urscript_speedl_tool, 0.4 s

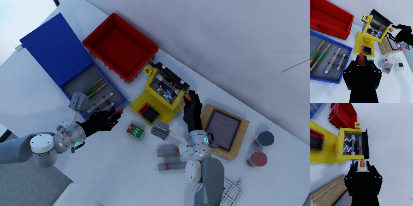R 114 872 283, -6 34 94, 30 -89 34, 34. L -135 925 240, 68 50 54, 73 -41 -54, 20. Camera 1030, 0 96 29, 100 0 0

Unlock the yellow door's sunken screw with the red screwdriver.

speedl(in_tool([0.000, 0.000, 0.000, 0.00, 0.00, 0.00]), a=5) # right
rq_move(134) # right
speedl(in_tool([-0.087, -0.013, -0.012, 0.05, 0.17, 0.66]), a=5) # left
rq_move(255) # left
